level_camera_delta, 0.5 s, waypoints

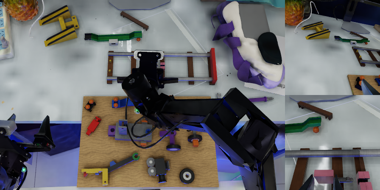R 23 813 426, 1 44 90, 100 0 -1, 19. L -273 727 229, 16 19 97, 97 -22 -11, 88. Camera 855, 1 93 37, 100 -1 0

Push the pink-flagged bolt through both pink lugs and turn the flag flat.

R505506500500502499481
